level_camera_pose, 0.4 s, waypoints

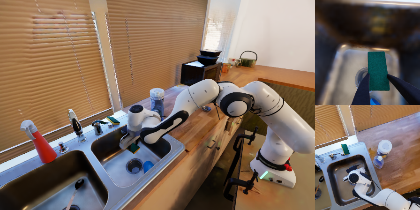R -168 677 630, -18 97 15, 60 -2 80, 47. Camera 855, 0 49 87, 100 1 0
R458669407482597515560498580047

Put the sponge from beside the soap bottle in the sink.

R449688412478596516560500580042
